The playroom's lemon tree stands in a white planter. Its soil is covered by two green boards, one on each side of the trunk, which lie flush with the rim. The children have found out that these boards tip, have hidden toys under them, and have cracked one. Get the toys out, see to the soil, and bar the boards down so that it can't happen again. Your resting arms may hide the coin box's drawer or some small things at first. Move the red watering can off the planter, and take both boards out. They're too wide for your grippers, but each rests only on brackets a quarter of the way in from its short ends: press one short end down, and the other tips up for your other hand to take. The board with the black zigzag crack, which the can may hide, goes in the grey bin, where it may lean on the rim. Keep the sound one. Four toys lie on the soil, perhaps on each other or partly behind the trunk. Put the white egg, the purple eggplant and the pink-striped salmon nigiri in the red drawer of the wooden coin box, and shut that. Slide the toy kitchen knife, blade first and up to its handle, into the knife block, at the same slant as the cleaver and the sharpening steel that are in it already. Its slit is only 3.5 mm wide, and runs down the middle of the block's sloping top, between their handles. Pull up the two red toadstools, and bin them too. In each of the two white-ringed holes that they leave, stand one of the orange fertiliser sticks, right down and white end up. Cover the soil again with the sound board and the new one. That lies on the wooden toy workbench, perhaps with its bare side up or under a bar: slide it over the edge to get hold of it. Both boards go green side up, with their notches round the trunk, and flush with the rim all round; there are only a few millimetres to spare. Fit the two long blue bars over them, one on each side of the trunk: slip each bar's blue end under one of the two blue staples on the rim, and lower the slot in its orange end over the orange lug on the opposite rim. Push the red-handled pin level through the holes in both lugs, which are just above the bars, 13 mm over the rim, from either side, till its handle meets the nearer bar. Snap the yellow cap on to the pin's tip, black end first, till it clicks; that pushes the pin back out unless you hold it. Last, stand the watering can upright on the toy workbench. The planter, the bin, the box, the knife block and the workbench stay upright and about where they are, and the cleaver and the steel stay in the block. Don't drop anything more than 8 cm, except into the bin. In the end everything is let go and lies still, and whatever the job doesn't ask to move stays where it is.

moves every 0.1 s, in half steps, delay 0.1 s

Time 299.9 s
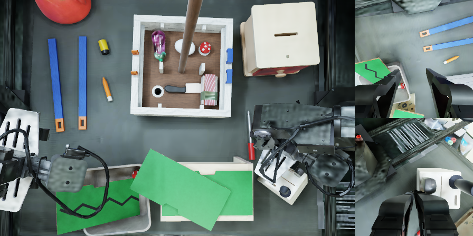C588 R569643229558571460560497580000 L437625237501600499516501599042

hold
R497500500
R494498500
R494498500
R496498499
R497500500
R499502502
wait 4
R499504502
R499508502
R500510500
R503512500
R503514500
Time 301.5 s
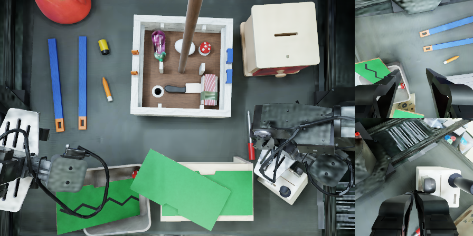C588 R568644229557572460560498580000 L437625237501600499516501599042

R504516501
R504512501
R504508501
R506506500
R503504500
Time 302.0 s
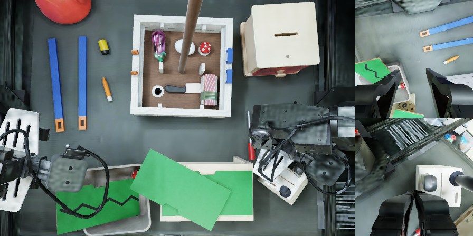C588 R568646229557572460560498580000 L437625237501600499516501599042

R503504500
hold
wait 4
R503504500
R500504500
R500506500
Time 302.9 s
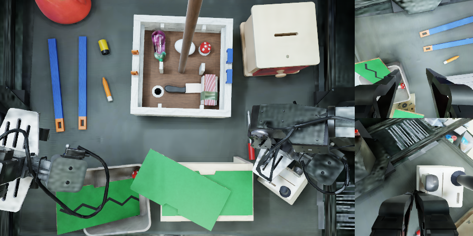C588 R568646229557571460559498580000 L437625237501600499516501599042

R500508500
R500506500
hold
hold
hold
